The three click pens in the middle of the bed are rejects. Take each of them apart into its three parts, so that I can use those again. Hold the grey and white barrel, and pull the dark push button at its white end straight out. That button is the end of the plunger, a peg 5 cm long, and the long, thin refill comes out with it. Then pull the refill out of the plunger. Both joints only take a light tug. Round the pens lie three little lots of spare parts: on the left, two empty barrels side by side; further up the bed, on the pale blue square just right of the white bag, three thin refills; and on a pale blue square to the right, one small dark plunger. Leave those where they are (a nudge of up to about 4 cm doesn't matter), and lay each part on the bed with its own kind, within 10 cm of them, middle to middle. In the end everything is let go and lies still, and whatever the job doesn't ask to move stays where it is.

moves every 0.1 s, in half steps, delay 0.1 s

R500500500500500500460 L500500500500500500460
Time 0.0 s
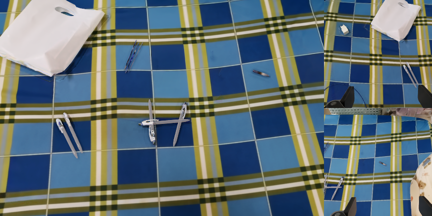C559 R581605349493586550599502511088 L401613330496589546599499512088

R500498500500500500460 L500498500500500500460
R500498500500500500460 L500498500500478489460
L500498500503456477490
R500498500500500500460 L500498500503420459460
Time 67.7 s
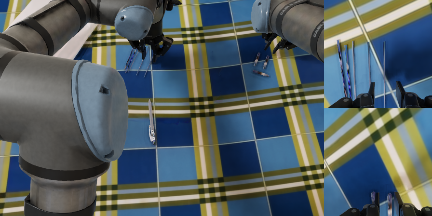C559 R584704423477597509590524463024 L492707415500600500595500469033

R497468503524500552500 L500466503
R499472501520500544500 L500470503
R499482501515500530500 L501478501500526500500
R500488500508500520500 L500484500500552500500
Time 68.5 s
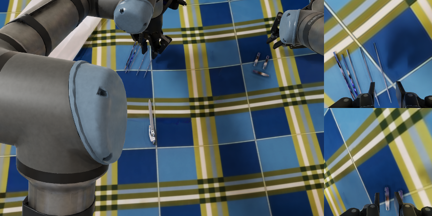C559 R583699423454587519580550467024 L492703415500600499574499433033

R500506500 L499494501501680499500
R500504500 L499496501501684499500
L499496501501690501500
L499496501501694501500
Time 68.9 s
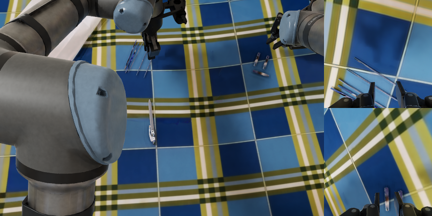C559 R583700423454587519580550467024 L492703415500600499514499401033

L500496500501680501500
L500496500501666501500
L500496500500626500500
L500496500500586500500
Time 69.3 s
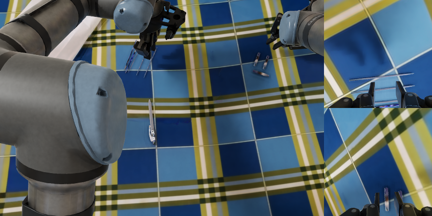C559 R583700423454587519580550467024 L492703415500600500447500415033

L500496500500548500500
L500496500500524500500
L500496500500510500500
L500496500
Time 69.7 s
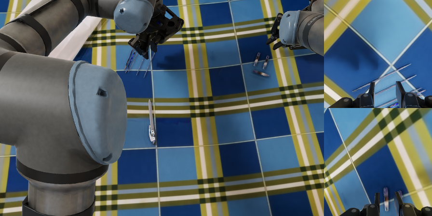C559 R583700423454587519580550467024 L492703415500600499431499427033

hold
hold
hold
hold
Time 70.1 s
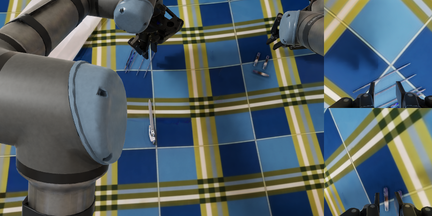C559 R583700423454587519580550467024 L492703415500600499430499428033

hold
hold
hold
hold
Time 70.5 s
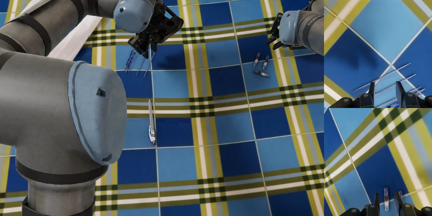C559 R583700423454587519580550467024 L492702415500600500431499428033

hold
L502498490500506500500
L505490462500520500500
L509480422500540500500
L513472374500562500500
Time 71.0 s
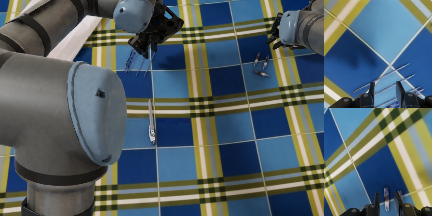C559 R583700423454587519580550467024 L493701413500600500428500431033

L514468335500580500500
L512468307500590500500
L508474297500592500500
L504480309500586500500
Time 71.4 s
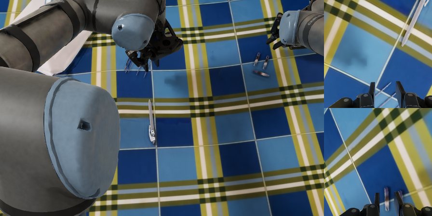C559 R583700423454587519580550467024 L494697393500600500409500458033

L501488347500568500500
L500494395500546500500
L499498438500528500500
L499502467500514500500
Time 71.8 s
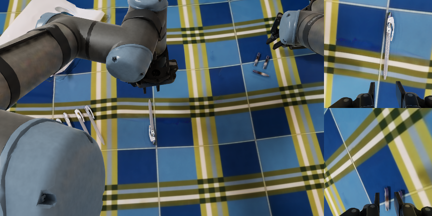C559 R583700423454587519580550467024 L494696376500600500401500483033

L500502483500506500500
L500502492
L500502494
hold
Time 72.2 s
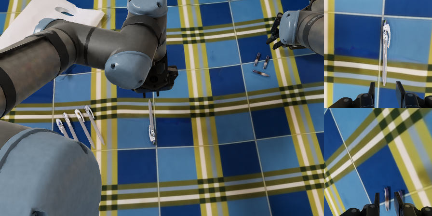C559 R583700423454587519580550467024 L494696374500600500401500485033

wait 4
L500506500
L500510497
L500522494500502500500
L500532489
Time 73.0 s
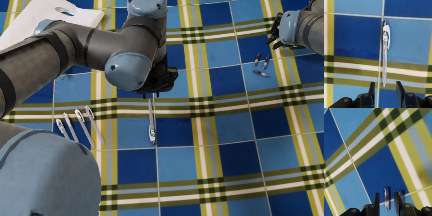C559 R583700423454587519580550467024 L494696374500600500401500486033

L500542486
L500546483
L499548482
L499548482499502499500
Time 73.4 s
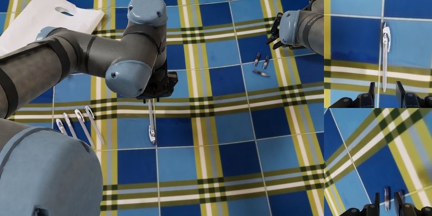C559 R583700423454587519580550467024 L494700373500600500401500486033

L499550482
L499550482499504499500
L500550483
L499550484
